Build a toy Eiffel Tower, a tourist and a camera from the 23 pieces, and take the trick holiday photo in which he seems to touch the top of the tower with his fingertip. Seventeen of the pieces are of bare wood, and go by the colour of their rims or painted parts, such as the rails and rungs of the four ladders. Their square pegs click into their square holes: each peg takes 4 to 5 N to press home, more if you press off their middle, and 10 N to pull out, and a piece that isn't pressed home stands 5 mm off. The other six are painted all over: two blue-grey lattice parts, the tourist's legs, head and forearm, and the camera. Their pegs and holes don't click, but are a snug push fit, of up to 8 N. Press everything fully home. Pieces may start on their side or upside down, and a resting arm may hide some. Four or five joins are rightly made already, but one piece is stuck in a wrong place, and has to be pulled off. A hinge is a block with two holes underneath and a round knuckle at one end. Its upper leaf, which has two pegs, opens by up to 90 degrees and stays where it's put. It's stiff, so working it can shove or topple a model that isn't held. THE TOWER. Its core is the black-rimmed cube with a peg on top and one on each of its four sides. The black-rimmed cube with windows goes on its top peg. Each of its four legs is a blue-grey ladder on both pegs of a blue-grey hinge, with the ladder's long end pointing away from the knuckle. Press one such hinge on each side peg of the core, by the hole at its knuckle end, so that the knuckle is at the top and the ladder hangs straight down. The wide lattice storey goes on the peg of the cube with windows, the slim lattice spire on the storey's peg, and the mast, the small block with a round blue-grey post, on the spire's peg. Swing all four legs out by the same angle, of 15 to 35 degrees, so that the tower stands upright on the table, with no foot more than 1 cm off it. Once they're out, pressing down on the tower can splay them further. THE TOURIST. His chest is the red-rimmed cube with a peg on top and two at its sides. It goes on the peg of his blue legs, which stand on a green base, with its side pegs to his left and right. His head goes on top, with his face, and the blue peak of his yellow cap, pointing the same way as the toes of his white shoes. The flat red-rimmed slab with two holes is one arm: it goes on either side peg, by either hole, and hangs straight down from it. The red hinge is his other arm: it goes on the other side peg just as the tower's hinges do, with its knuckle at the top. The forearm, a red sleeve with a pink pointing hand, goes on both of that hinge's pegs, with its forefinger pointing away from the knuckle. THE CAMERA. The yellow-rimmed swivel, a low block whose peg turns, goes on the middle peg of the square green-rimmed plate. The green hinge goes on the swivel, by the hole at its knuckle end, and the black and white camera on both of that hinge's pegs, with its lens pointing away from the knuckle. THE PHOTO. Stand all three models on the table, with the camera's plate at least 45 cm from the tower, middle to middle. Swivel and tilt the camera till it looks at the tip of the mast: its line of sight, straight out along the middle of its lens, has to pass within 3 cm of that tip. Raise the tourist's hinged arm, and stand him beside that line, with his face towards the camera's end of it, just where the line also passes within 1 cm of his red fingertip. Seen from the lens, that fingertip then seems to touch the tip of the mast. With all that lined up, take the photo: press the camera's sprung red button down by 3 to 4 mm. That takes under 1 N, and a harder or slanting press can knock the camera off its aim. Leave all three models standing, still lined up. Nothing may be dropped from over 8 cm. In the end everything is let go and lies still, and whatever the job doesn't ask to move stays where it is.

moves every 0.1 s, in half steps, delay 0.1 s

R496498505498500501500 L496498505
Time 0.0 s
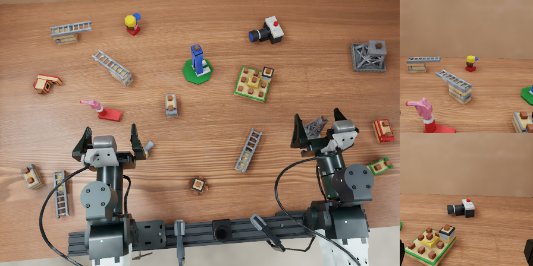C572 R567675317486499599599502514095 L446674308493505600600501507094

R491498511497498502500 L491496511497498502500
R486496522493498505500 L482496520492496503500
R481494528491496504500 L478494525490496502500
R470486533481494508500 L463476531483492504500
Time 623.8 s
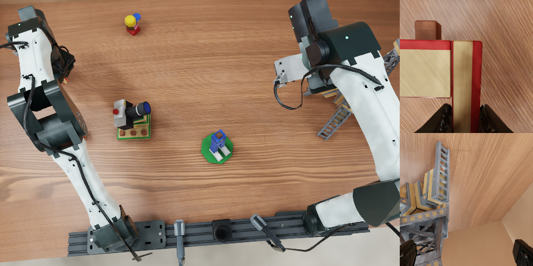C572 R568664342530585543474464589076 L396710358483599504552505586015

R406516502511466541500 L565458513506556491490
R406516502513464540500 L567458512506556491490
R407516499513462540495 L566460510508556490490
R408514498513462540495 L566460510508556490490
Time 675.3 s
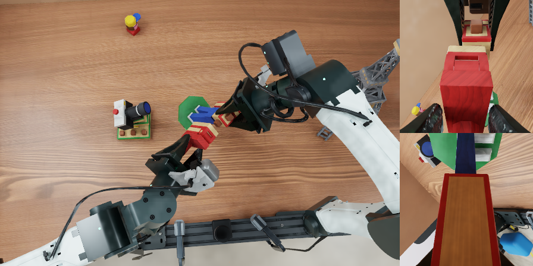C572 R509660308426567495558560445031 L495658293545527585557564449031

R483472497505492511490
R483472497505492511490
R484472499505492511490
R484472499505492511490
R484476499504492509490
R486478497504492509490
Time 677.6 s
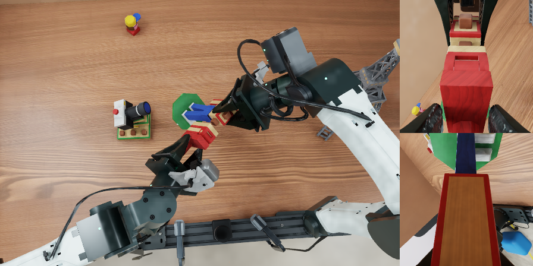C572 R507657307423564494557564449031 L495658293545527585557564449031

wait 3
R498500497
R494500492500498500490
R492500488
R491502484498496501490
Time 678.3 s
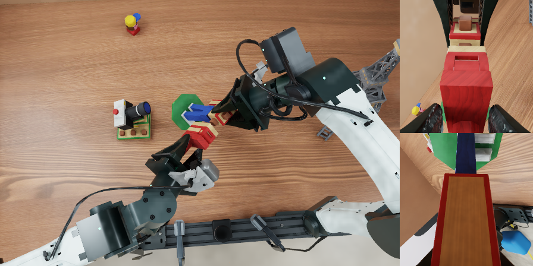C572 R506657307423564493558564449031 L495658293545527585557564449031

R491502484
R493502483497496499490
R499504488497500499490
R504504495
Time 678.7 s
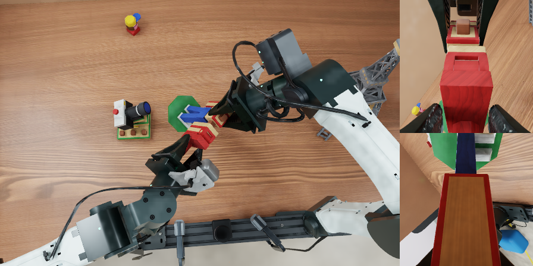C572 R505656306423563492558565451031 L495658293545527585557564449031

R504504495
R504504495
R504504495
R504504495
R504504495
R504504495
R504504495
R504504495
R504504495
R504504495
R502502496
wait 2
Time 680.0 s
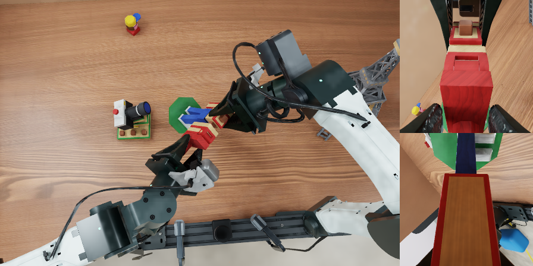C572 R505657305423564492558564450031 L495658293545527585557564449031

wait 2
R507500507500504500490
R511500516500506500490
R510500515
R510500515502508499490
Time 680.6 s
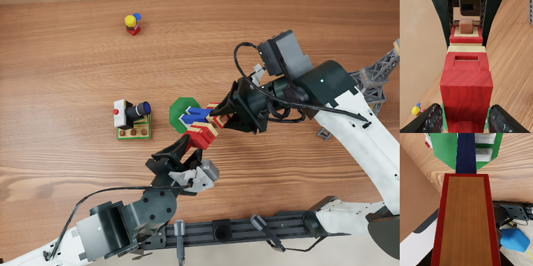C572 R506657306423563492558564449031 L495658293545527585557564449031

R509500513505508497490
R509500513507510495490
R511500516508512494490
R506504513507510493490
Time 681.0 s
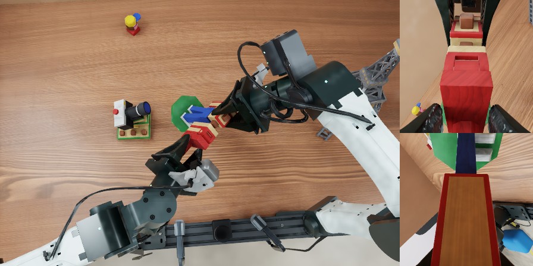C572 R507656306423563494556564448031 L495658293545527585557564449031

R503506508507506493490
R500508507507504493490
R496508505505502494490
R492506498505500494490
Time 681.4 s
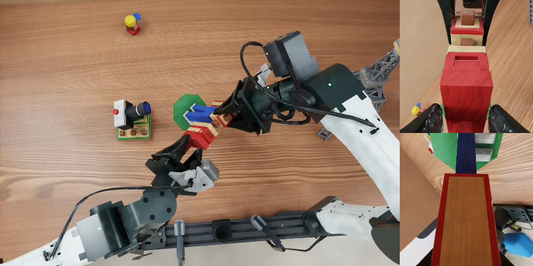C572 R508656306423564496556564447031 L495658293545527585557564449031

R493506500507500495490
R496506505507500495490
R498504508507502495490
R498506508507502495490
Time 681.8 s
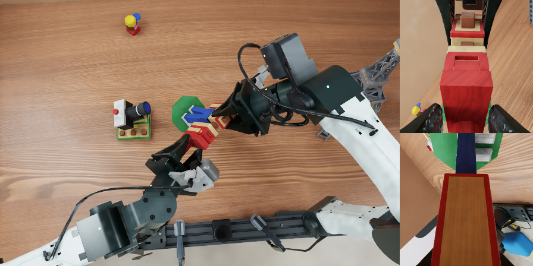C572 R507656305423564495556564448031 L495658293545527585557564449031

R498506508507502495490
R498506508507502495490
R498506508507502495490
R498506508507502495490
R500506507504502495490
R501504504
hold
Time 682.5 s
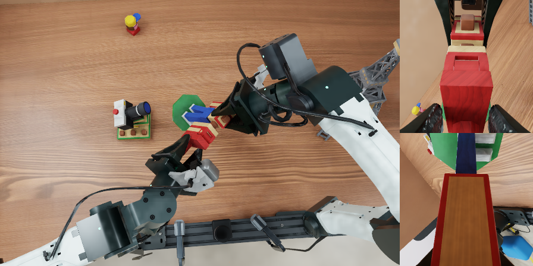C572 R507656306424565497557564449031 L495658293545527585557564449031

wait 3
R501500504
R500500507499498503490
R500500507
R502500506
R501500504
R498500504
hold
R499500503
R501500504
R499500506
R498500504
hold
R499500506
R499500506
R498500504
hold
hold
R499500506
R497500507
R496500505
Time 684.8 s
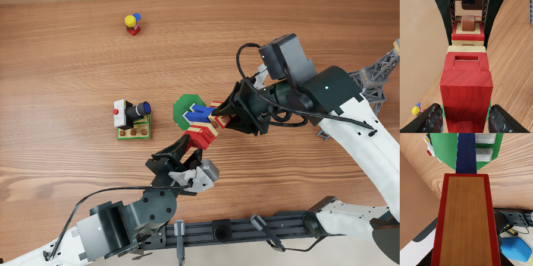C572 R507657306425566498558564449031 L495658293545527585557564449031

R496500505
R496500505
R496500505
R498498504
R499496503
R499494503
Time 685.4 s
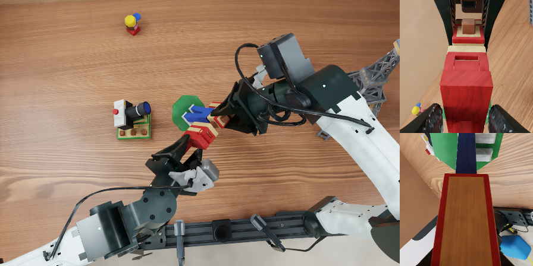C572 R506657306424565496558564449031 L495658293545527585557564449031

R499496503
R501496504
R501496504
R501496504
R499496503
R499496503
R499496503
R501494504
R501494504
R499494503
R499492503
